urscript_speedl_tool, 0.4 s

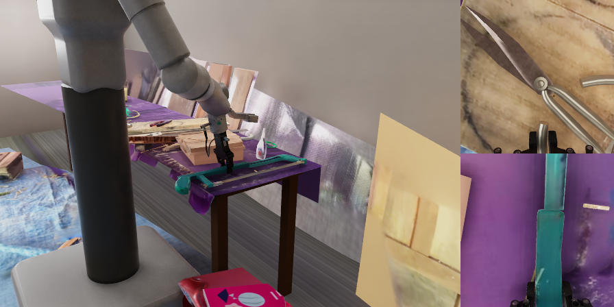R -14 479 1263, 16 98 10, 54 0 -84, 29. L -544 443 1717, 23 97 6, 68 -12 -73, 12. Camera 500, 0 32 95, 100 0 0

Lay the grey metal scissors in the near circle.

speedl(in_tool([-0.002, 0.000, -0.001, 0.00, 0.00, 0.00]), a=5) # right
rq_move(103) # right
speedl(in_tool([-0.005, -0.001, 0.018, 0.01, 0.02, 0.00]), a=5) # left
rq_move(156) # left
